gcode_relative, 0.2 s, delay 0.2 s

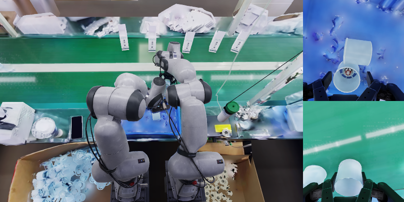R 650 -105 36, -34 8 -94, -26 -97 1, 55. L 437 -17 48, -2 1 -100, -26 97 1, 78. Camera -107 46 1220, 46 -2 -89, -2 -100 1

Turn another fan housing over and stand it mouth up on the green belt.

T1 G91 G1 X0.4 Y-0.1 Z-1.6 A0.0 B0.0 C0.0 S15.0
T2 G91 G1 X0.2 Y0.2 Z-1.0 A-0.2 B0.2 C0.0 S78.3
